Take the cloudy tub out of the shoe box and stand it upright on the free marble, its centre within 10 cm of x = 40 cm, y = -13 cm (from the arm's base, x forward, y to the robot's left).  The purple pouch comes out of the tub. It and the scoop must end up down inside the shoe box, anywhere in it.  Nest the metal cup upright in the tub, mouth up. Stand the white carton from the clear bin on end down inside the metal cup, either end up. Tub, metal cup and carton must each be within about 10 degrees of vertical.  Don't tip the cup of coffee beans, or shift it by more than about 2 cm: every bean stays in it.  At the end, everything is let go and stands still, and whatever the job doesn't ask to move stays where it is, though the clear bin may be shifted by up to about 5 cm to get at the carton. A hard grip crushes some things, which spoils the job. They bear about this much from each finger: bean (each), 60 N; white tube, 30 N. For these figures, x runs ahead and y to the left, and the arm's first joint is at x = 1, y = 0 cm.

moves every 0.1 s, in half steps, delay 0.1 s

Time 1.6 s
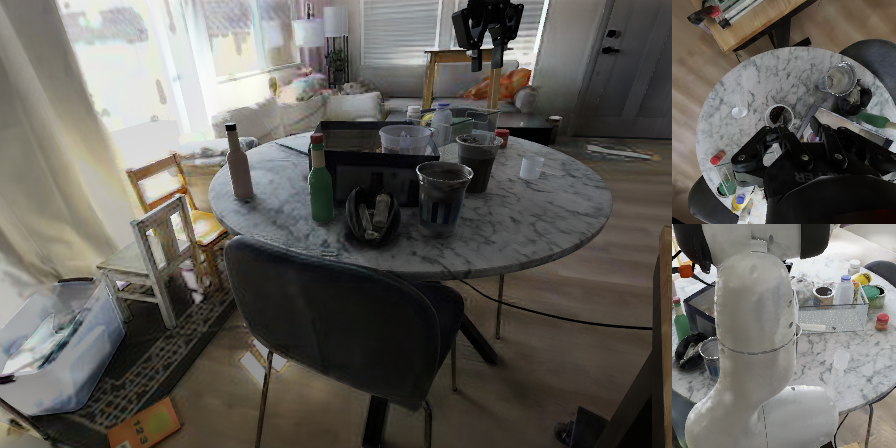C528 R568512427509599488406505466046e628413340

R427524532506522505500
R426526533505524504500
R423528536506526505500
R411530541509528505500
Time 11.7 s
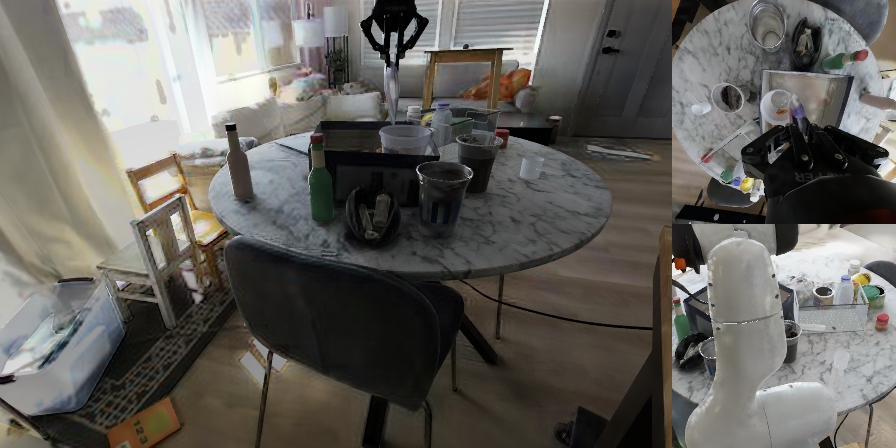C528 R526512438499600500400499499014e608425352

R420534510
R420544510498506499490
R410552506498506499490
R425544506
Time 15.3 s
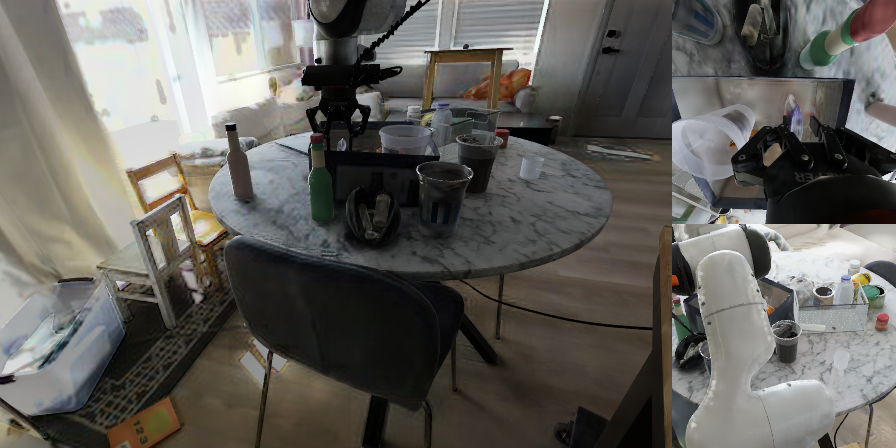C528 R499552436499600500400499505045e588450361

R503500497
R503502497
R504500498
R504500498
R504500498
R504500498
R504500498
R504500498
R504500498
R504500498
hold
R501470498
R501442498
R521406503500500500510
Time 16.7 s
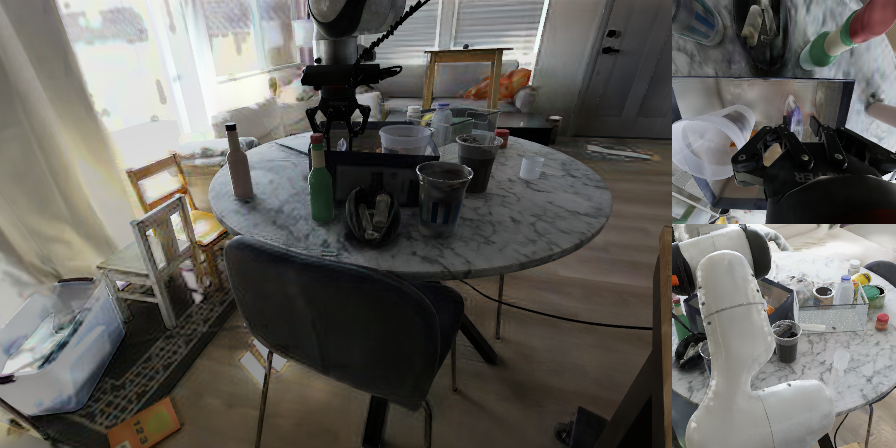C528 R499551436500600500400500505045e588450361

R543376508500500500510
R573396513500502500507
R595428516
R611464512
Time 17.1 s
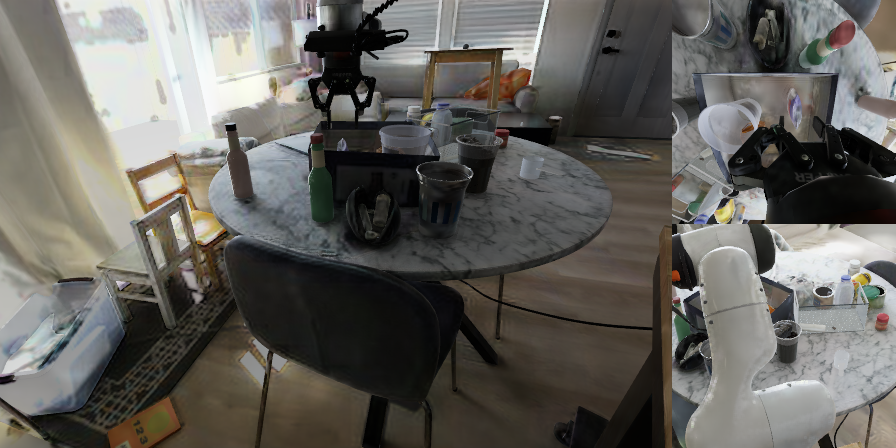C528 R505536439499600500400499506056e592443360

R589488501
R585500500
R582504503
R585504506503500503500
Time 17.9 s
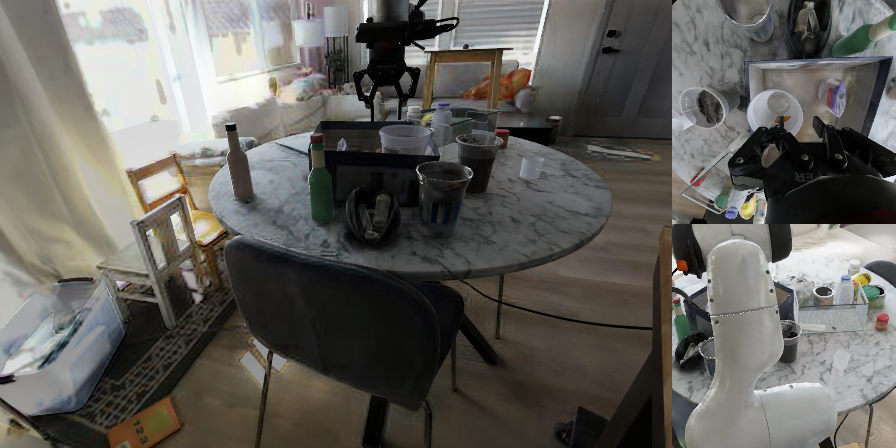C528 R527536443502600498400502508056e602433359

R543500500505498504500
R535498499505498504500
R530496499505498504500
R527496500503498505500
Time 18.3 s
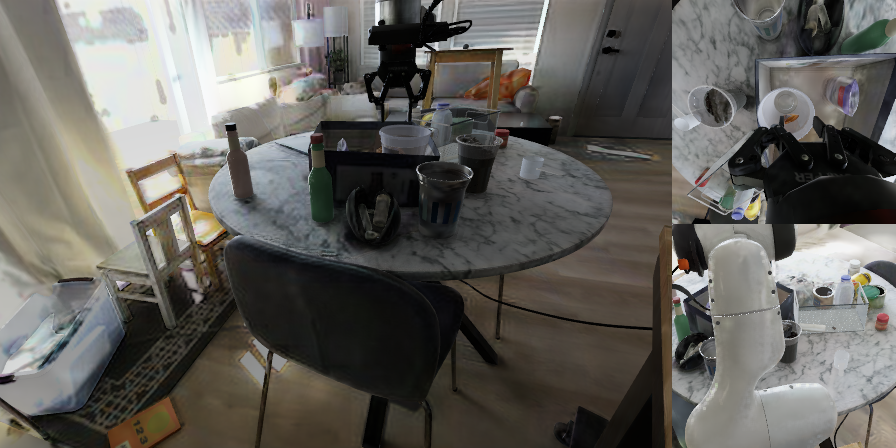C528 R532538444502600498400502508056e604431358

R526496501503498505500
R526496501503498505500
R523496501505498504500
R517494499505498504500
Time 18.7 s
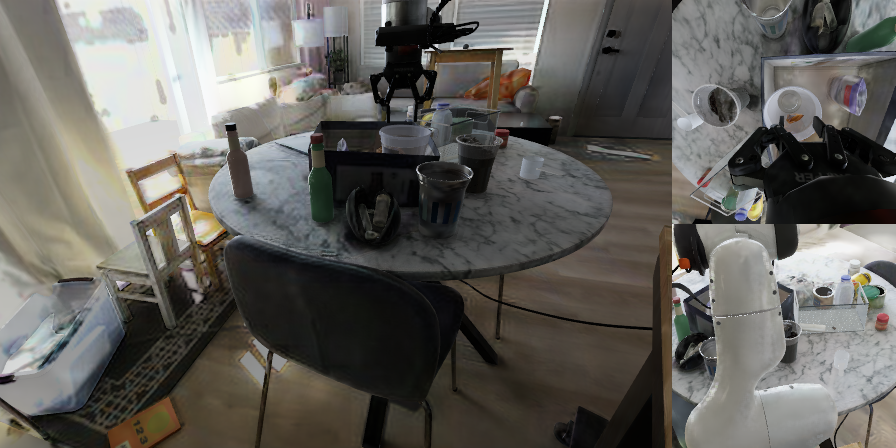C528 R535538445502600498400502508056e605430358

R511492499505498504500
R507492498503498505500
R507492498503498505500
R507492498503498505500
R507492498505498504500
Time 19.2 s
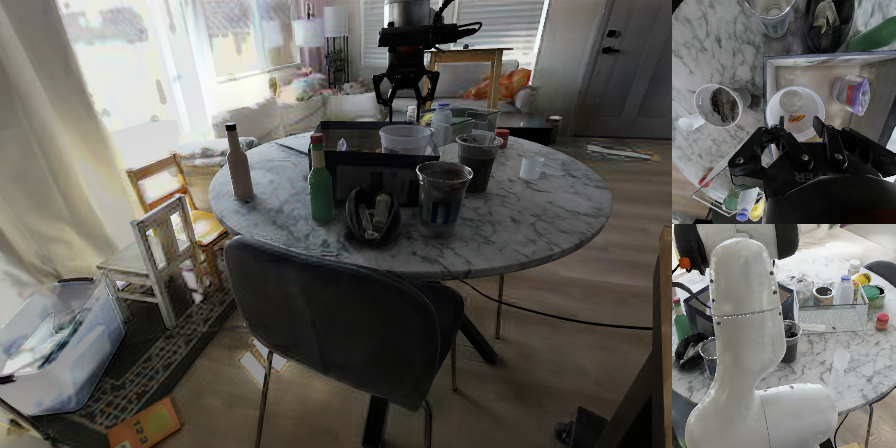C528 R536539445502600498400502508056e606430358

R507492498
R505494497
R503496497
hold
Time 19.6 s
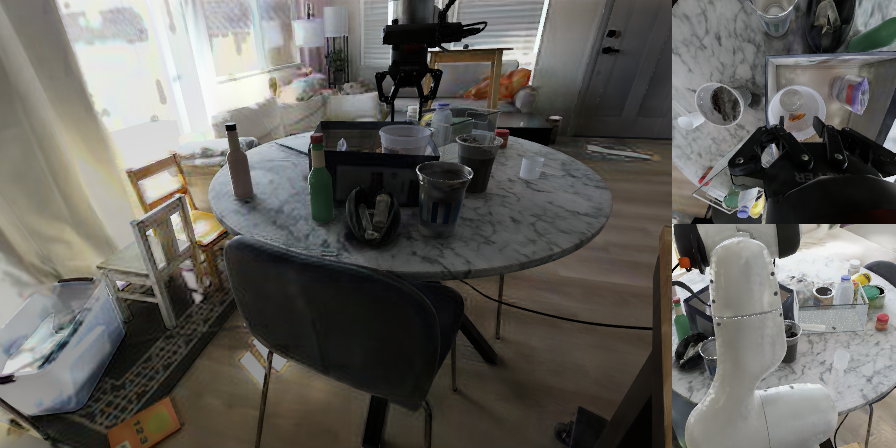C528 R537537445500600500400500507056e607428357

hold
R496502502
R496502502
R496502502
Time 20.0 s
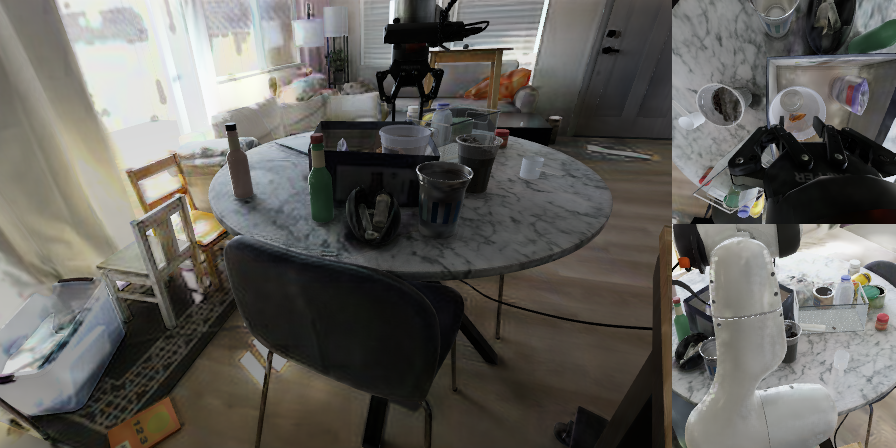C528 R537537444500600500400500507056e607428356

R497502503
R497502503
R497502503
R497502503
R497502503
R497502503
R497502503
R497502503
R497502503
R497502503
R497502503
R497500503
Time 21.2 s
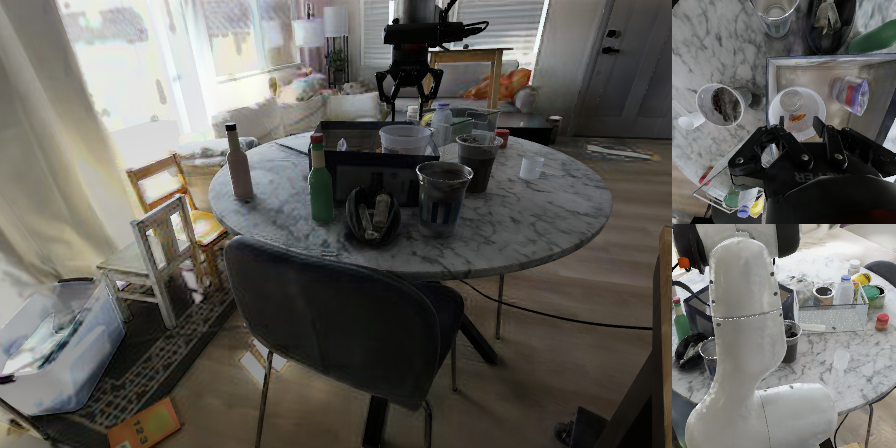C528 R537537444500600500400500507056e607428356

hold
hold
hold
hold
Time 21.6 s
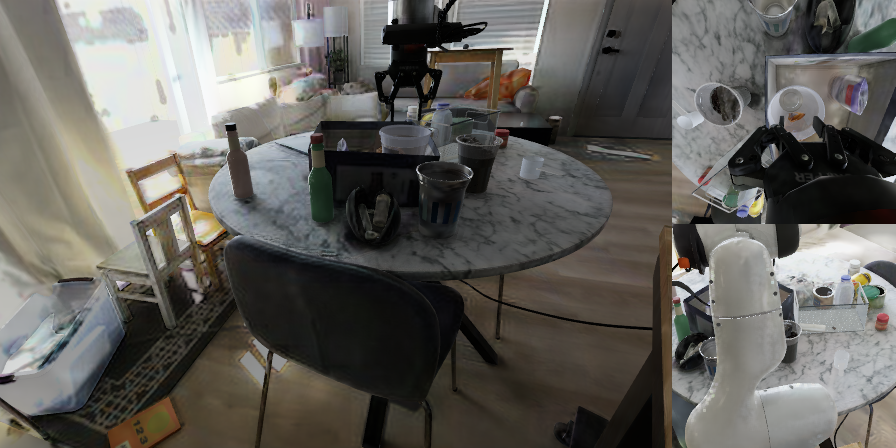C528 R537537445500600500400500507056e606428357

hold
R500524500
R500548500
R499570502
R496584505
R497576503
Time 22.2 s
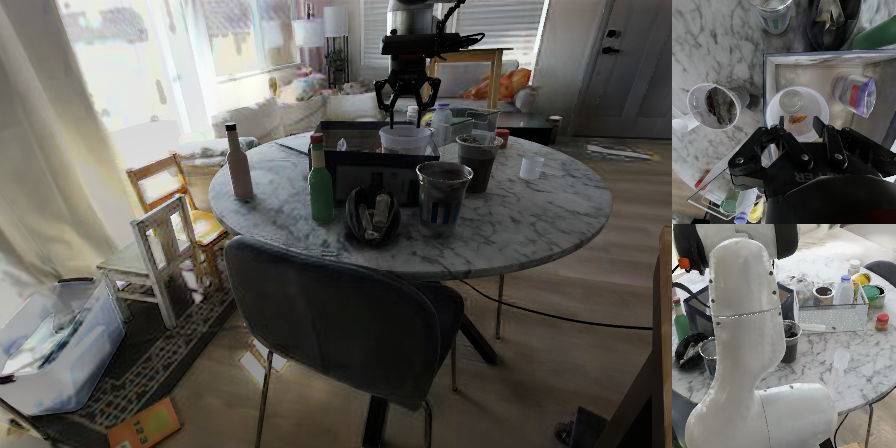C528 R537543445501600499400501507056e605430358

R499560502
R498534499
R498512499
hold
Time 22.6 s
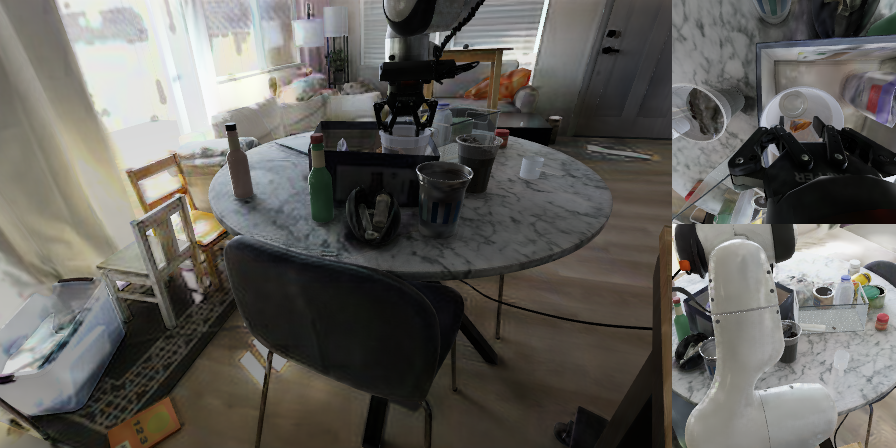C528 R537553445502600499400502508056e602434361

R497494497
R497494497500498503526
R498494496500498503526
R498496496500498503522
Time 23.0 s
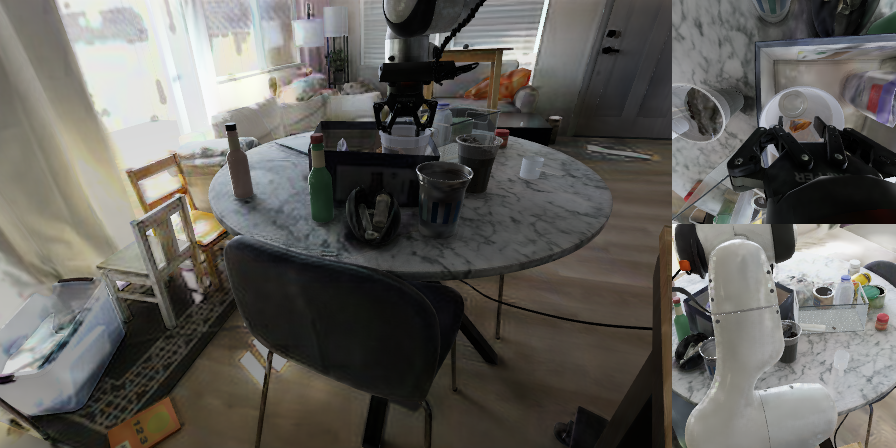C528 R536553446501600500400501508063e602434361

R500496494500498503513
R501496496500498503508
R504496495499498502508
R505498494499500502508
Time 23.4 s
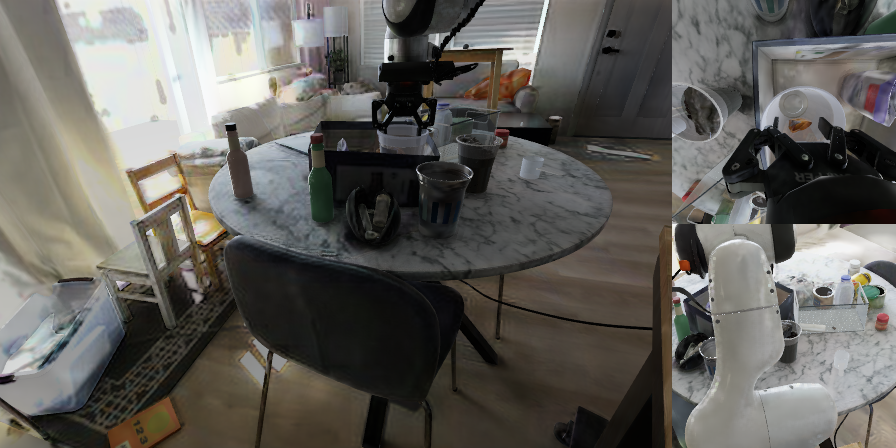C528 R536553446500600500400500507073e602434361

R507498495499500502508
R507498495500500500508
R505498497500500500508
R501498498500500500508
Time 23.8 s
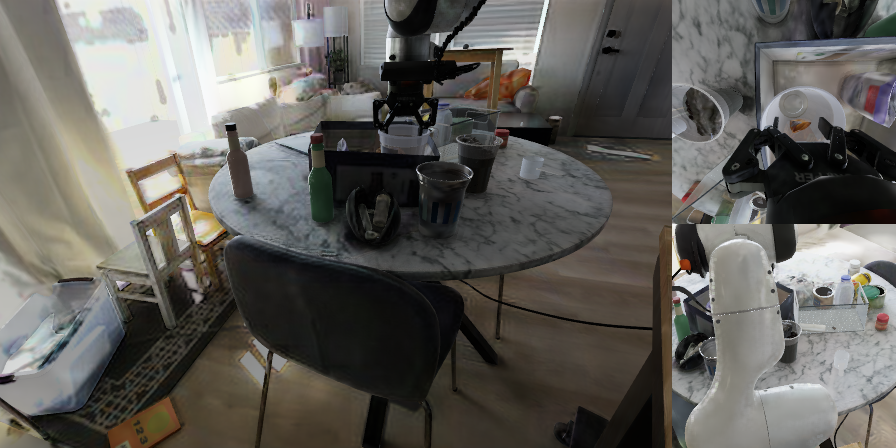C528 R536553445500600500400500507073e603434360

R500474500500500500508
R500448500500500500508
R501408498500500500508
R505376497498500499508
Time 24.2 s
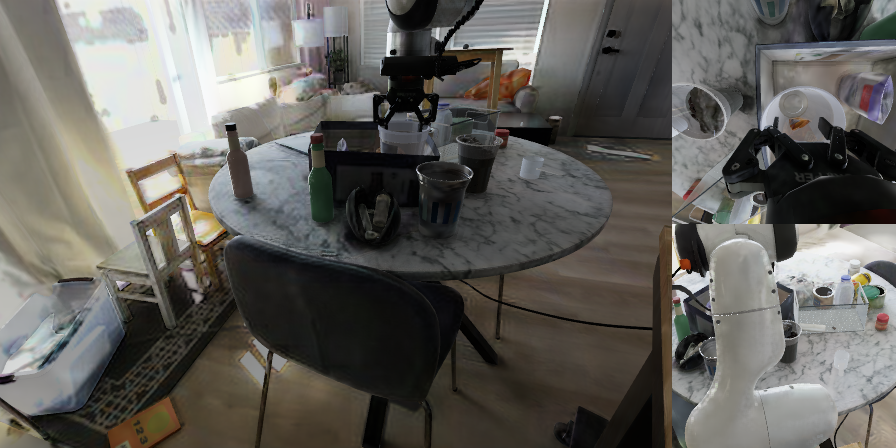C528 R536549445498600501400498507073e604432359

R511354494498500496508
R514344493497500495508
R521354494498500493508
R525368495499500492508
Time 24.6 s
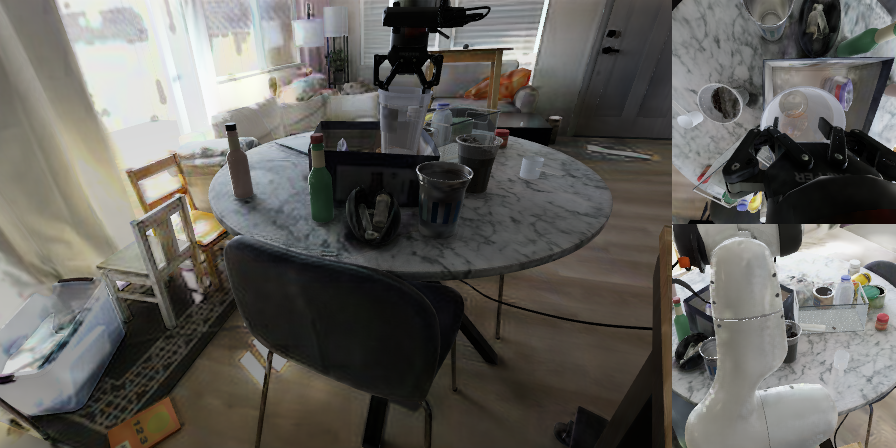C528 R535528444496600500400496507073e609425354

R523416501501500490508
R517458505501502490508
R513490509501502490508
R511506512501502490508
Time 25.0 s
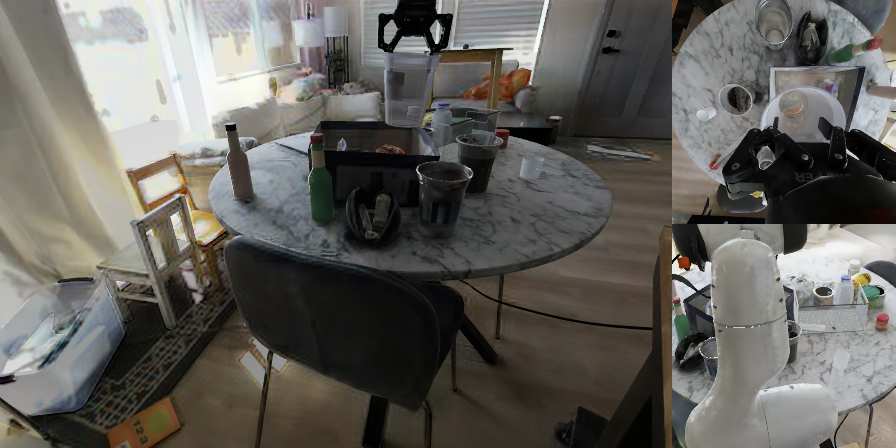C528 R537514442495600500400495506073e614421350

R511508512501502490508
R511508512501502490508
R506506511499502492508
R499502510500504494508
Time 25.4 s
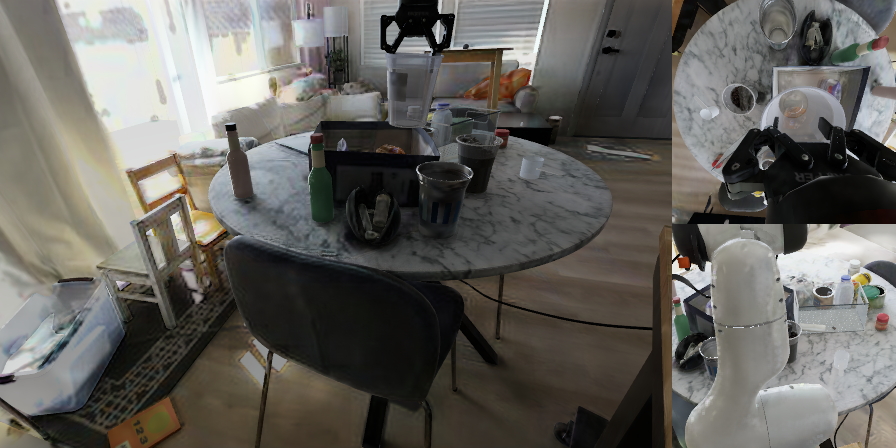C528 R539514443498600499400498506073e614421351

R493500508501504496508
R492498503501502498508
R494498500501500498508
R497498500500500500508
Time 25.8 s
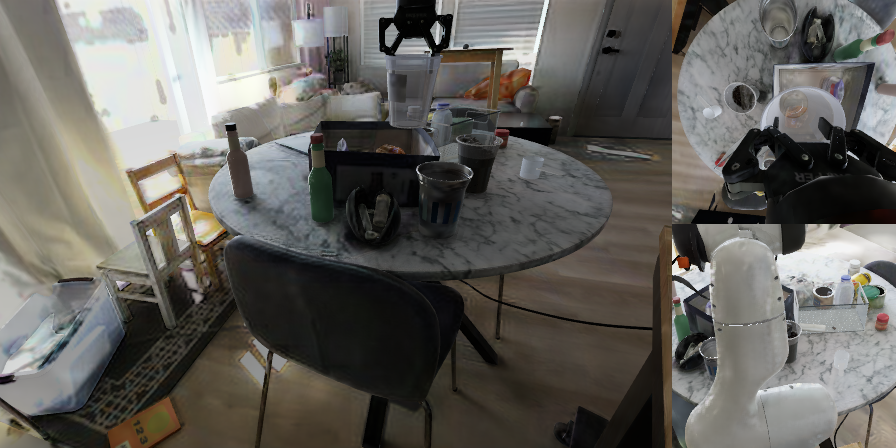C528 R538515444500600500400500507073e612422352

R502498501500500500508
R503500500500500500508
R501500498500500500508
R501500498499500502508
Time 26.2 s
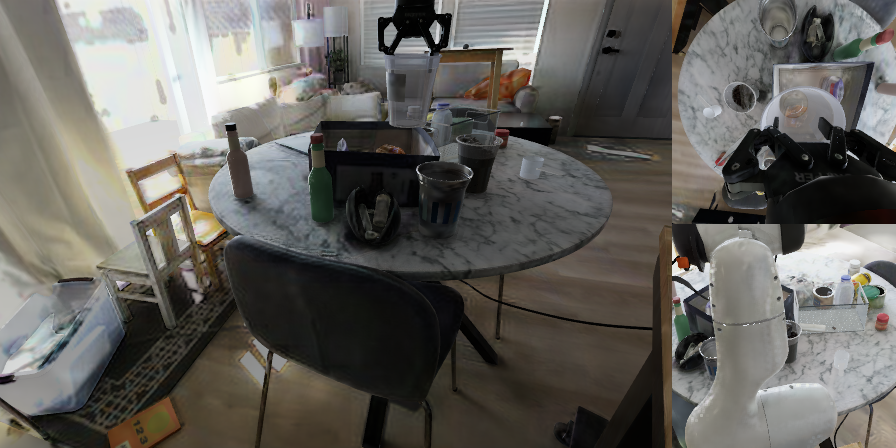C528 R538514444500600500400500507073e612422351

R500500497499500502508
R521500482499496502508
R542500467499490502508
R563498449499484502508
R582492436500480503508
R586488432502478504508
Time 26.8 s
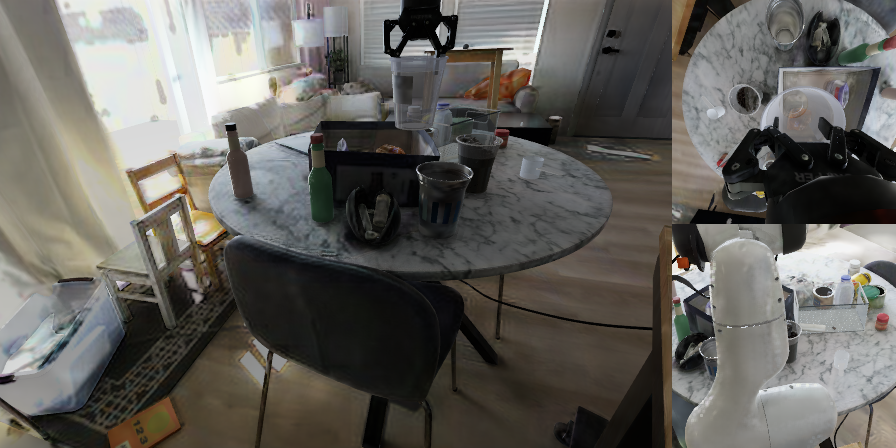C528 R544515440502600498400502503073e615420349

R590488427503476505508
R591490426505476507508
R590494424505476507508
R590498424505476507508
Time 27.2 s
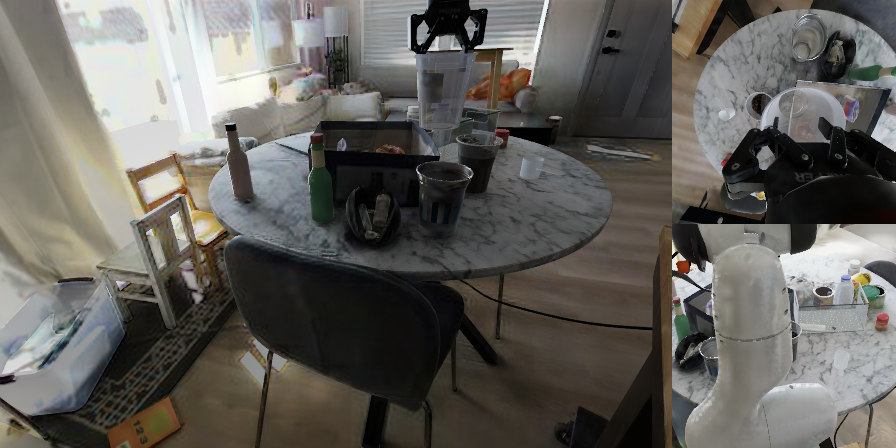C528 R554514433503600498400503495073e623415342

R591500426505474507508
R590502427505474507508
R589510429505476507508
R587518430506476508508
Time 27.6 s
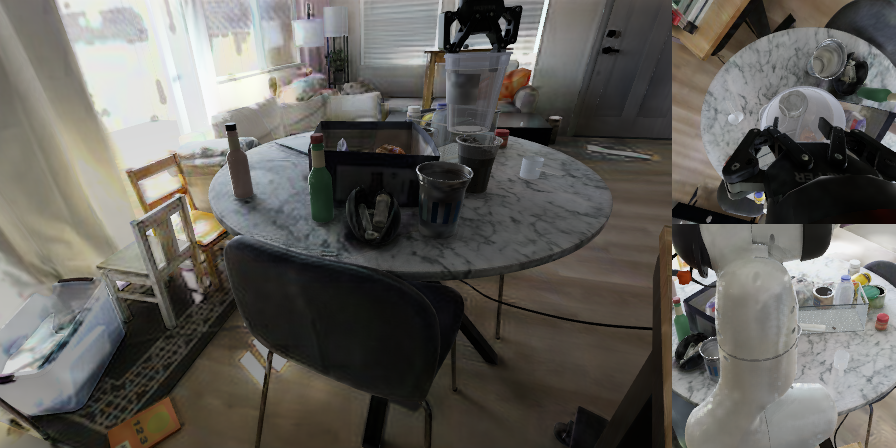C528 R567514422503600497401503484073e634410333

R583524432506476508508
R578536435506476508508
R575546438506478508508
R570552441506480508508
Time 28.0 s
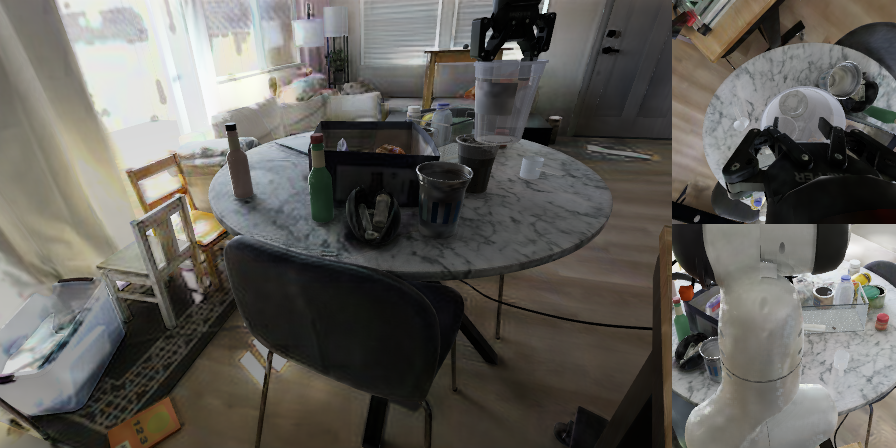C528 R577518415503600497403502476073e642409327

R562564450506482508508
R554574457506482508508
R546578463505484507508
R536584471506486505508
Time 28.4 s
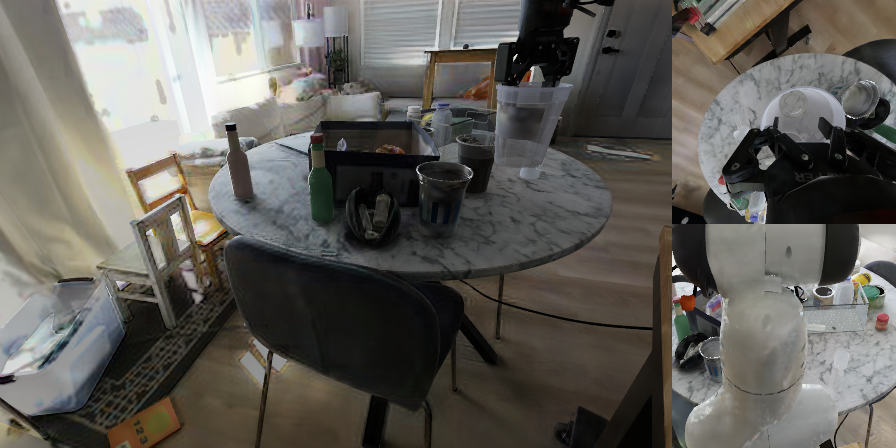C528 R585528408502600497405501470073e646408323

R528584480506490505508
R522580487506490505508
R515562495505492504508
R511554499505494504508
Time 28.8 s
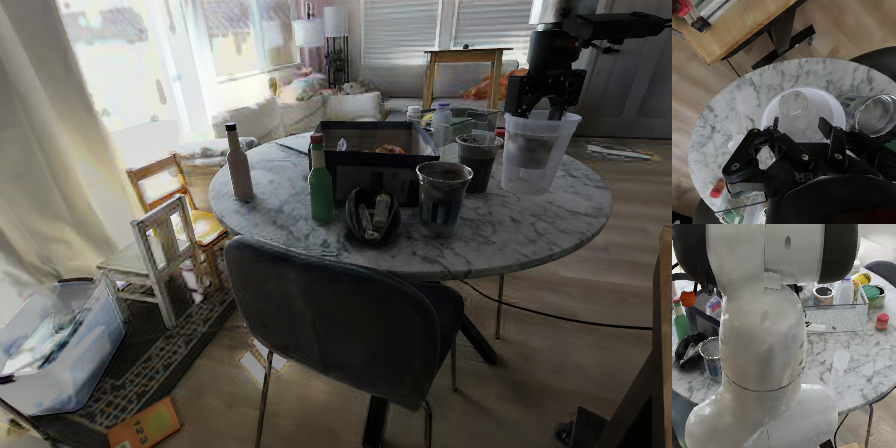C528 R589541404502600498406501467073e645408325

R506546502505494504508
R505542504503494505508
R504538501503496505508
R504532501503496505508
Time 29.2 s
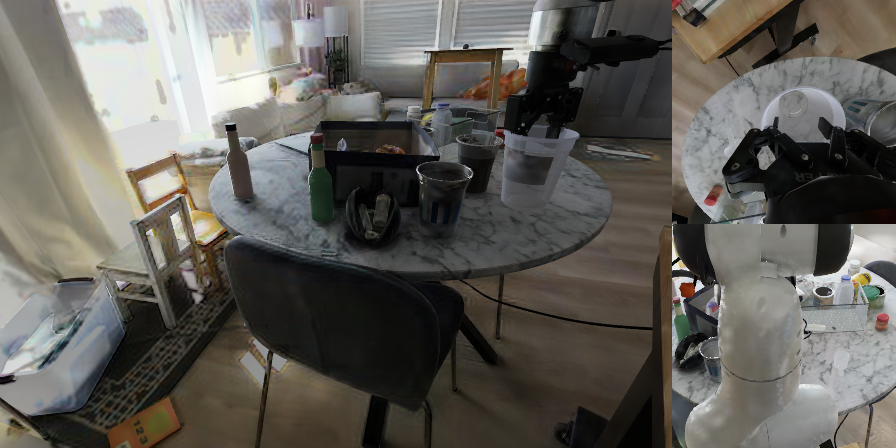C528 R590547405503600498406502466073e642409328

R501526498503496505508
R500522500502496507508
R498522499503498508508
R498522499503498508508
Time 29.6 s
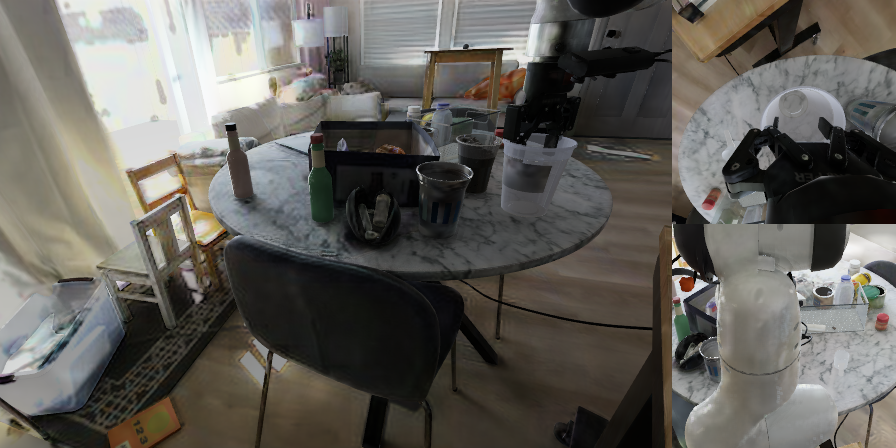C528 R590551405503600499406502465073e639409331

R500520497502498507508
R500514497502498507508
R498508499502496507508
R498504499502496507482
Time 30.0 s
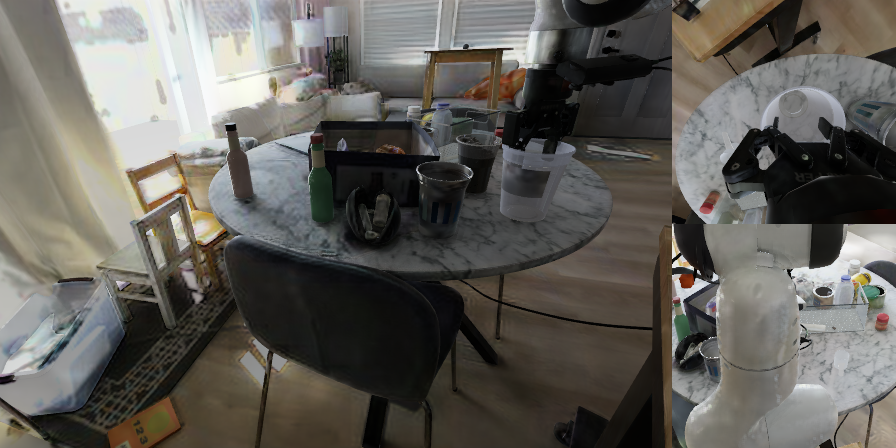C528 R590553405503600498406502466073e638409332

R497502497502498507482
R497502497503498508482
R500502497503498505487
R501502496
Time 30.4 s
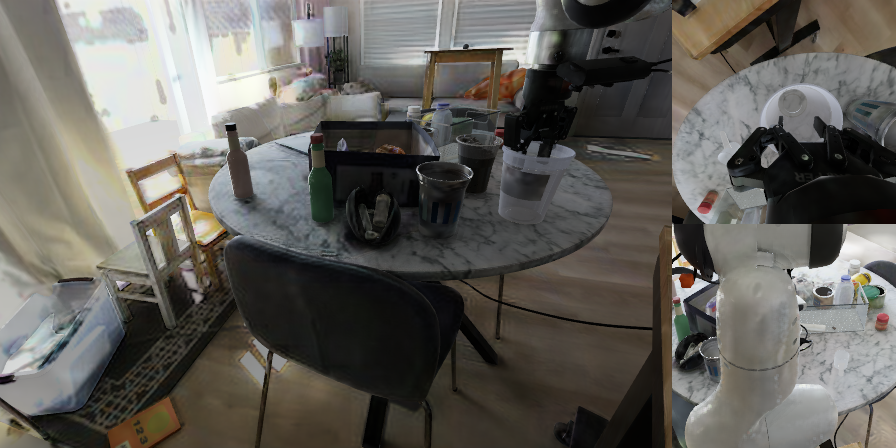C528 R590553405501600499406501465054e637410332

R503498497
R500500500
R500500500
hold
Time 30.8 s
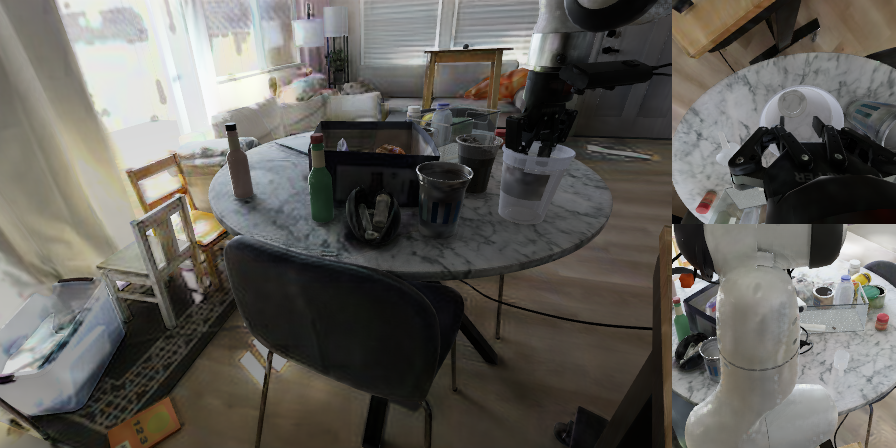C528 R590554405500600500407500464054e638409332

hold
R500472500
R500444500
R488402495498498499481
R477370490497498497481
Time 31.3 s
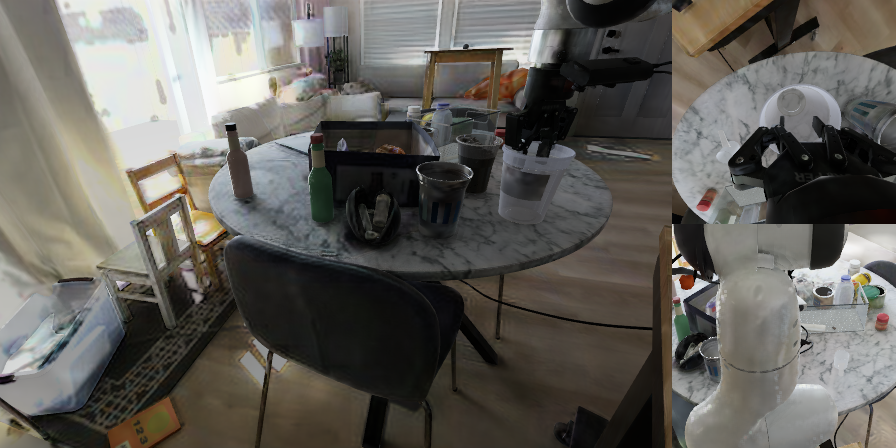C528 R589551405499600500407499464053e639409331

R454382483500494497484
R435410475501492496494
R423444467501494493500
R443472474499496492500
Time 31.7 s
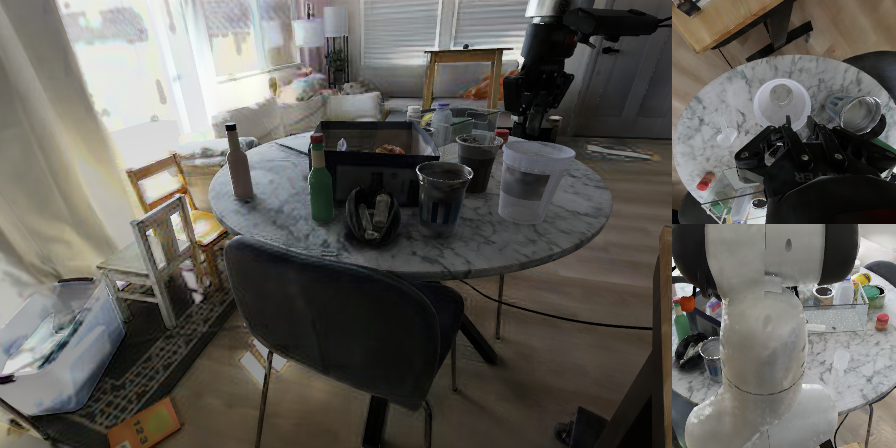C528 R582536403497600500408497460035e646408323

R437490474498498490500
R432500478497496492500
R416506474497496492500
R429508481497498492500
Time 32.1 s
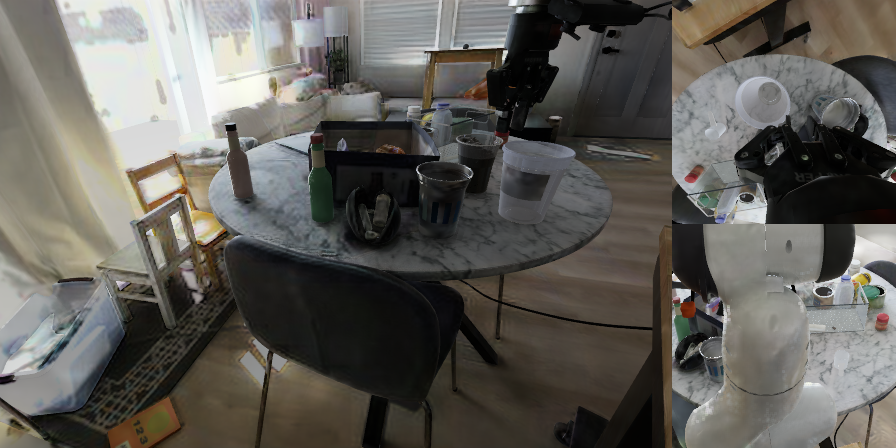C528 R573533399497600501410498456035e645408322

R425512480497498492500
R419516480497498492500
R415518479495498493500
R425516482497498495500
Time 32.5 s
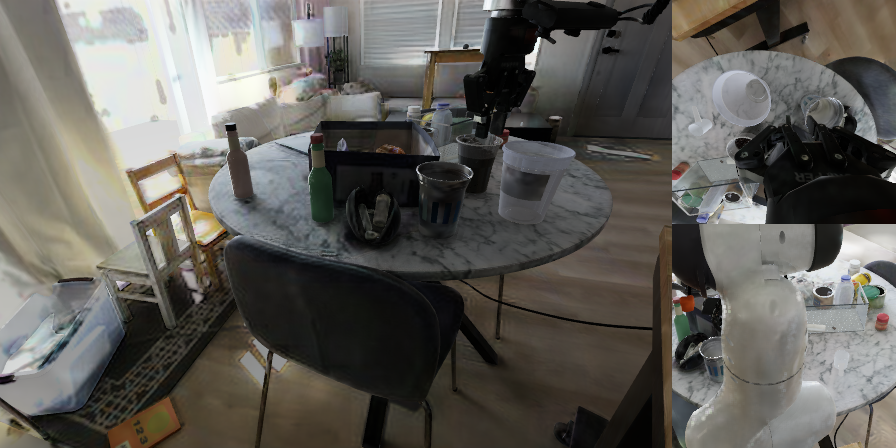C528 R562534395498600501412498452035e640408325

R435518486497500495500
R444518488498500493500
R448516489500502494500
R451516489
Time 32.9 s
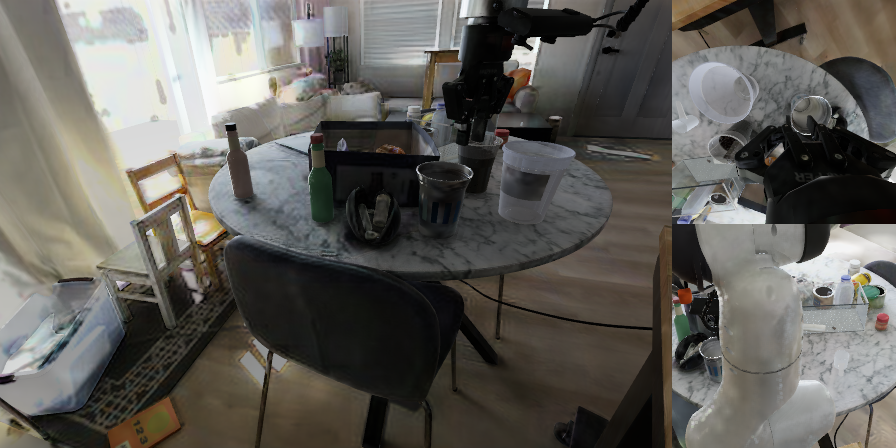C528 R554536393499600500414499449035e634409328

R457514492498502496500
R461512496
R464512495
R464512495
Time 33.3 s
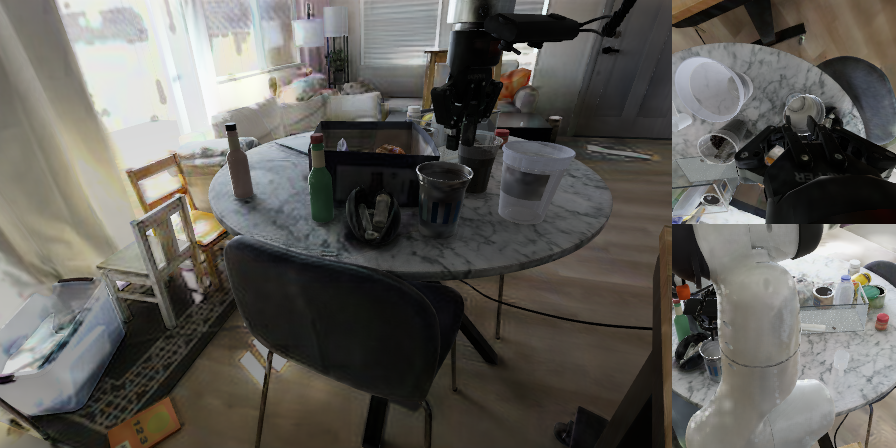C528 R550538392499600500415499448035e631410329

R464512493500502497500
R466512494
R471510493
R477508496
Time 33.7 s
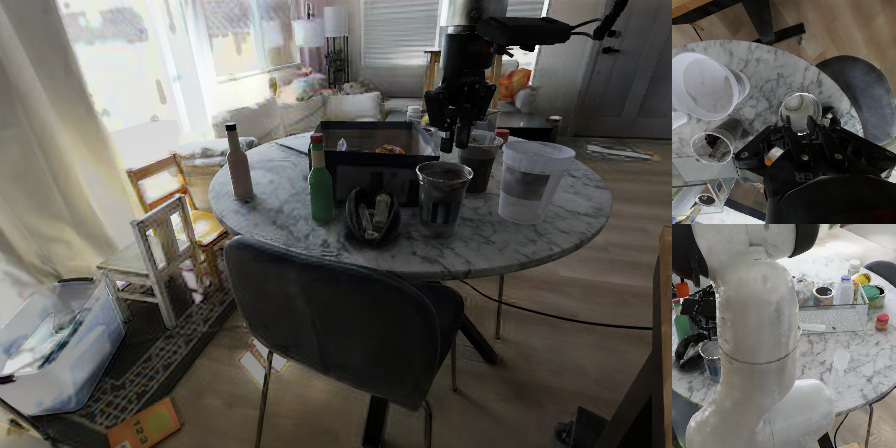C528 R548539391499600500415499447035e630410330

R479506497
R481506497
R481506497
R484506497
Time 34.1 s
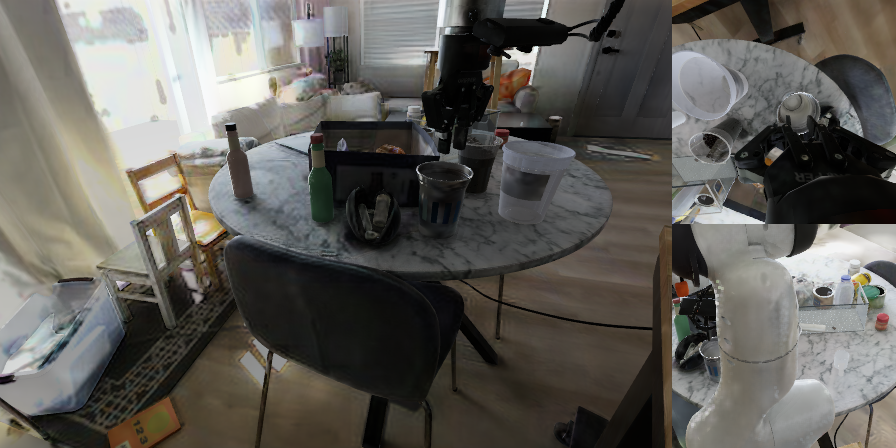C528 R547539391499600500415499448035e629411331

R490504499
R496502502
hold
R506498502
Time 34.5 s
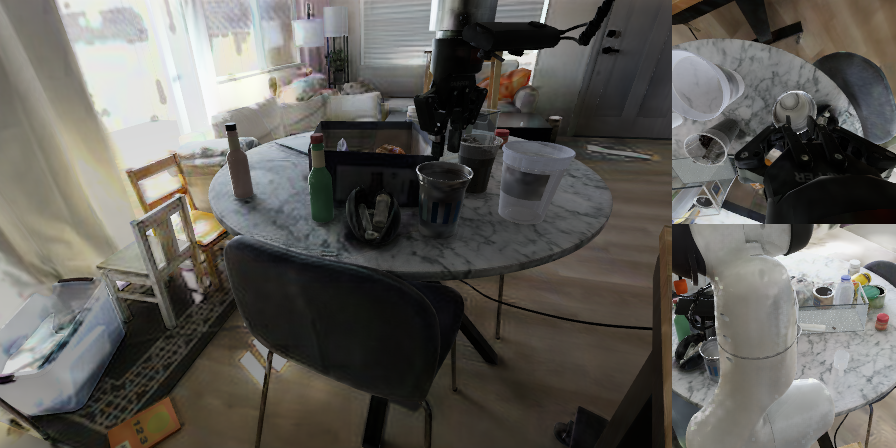C528 R544540391500600499414499449035e627411331

R507496501
R508496499
R507496501
R507496501
R507496501
R506496500
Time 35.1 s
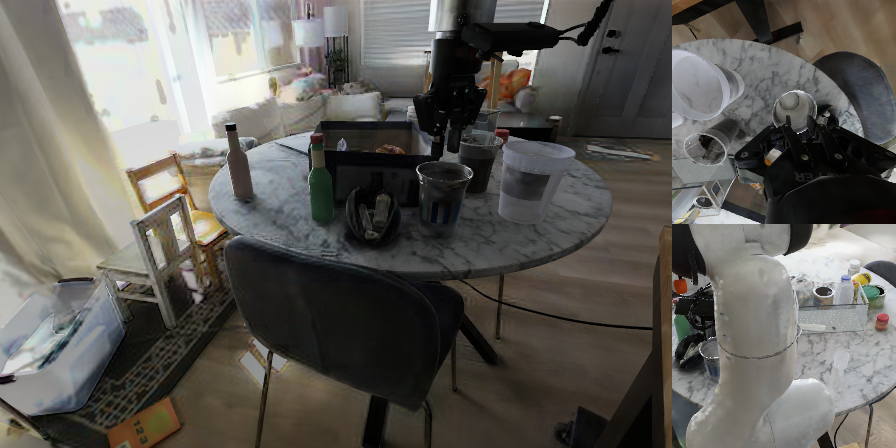C528 R544540391500600499414500449035e627411332

R504496501
R504496501
R504496501
R503496500
hold
